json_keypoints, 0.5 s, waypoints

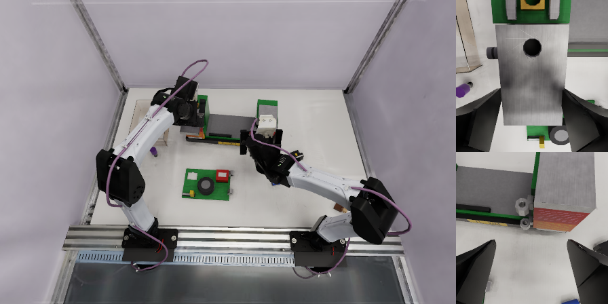R 325 -88 175, 92 2 -39, 3 -100 2, 89. L 395 169 190, 57 -4 -82, -8 -100 -1, 72. Camera -173 12 956, 50 1 -87, 2 -100 -1
{"right": {"points": [214.3, -91.0, 222.0, 323.1, -33.8, 174.6, 326.5, -142.7, 176.2]}, "left": {"points": [326.6, 174.2, 288.9, 390.8, 123.3, 189.9, 398.6, 215.0, 190.6]}}

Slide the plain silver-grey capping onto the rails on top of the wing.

{"right": {"points": [214.3, -91.1, 221.9, 323.1, -33.8, 174.5, 326.5, -142.9, 176.1]}, "left": {"points": [335.9, 171.9, 288.2, 401.5, 140.8, 189.3, 406.1, 191.9, 189.5]}}
